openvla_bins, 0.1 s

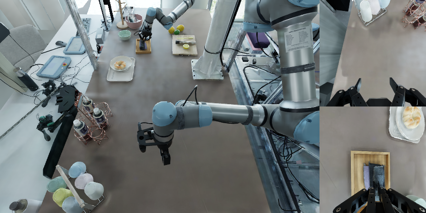R -165 -641 1626, -32 56 76, -95 -14 -29, 9. L 13 210 746, 0 63 78, -21 -76 62, 88. Camera 1006, 0 -58 -81

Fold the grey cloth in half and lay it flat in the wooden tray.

129 128 129 128 128 128 0 128 128 128 128 128 128 255
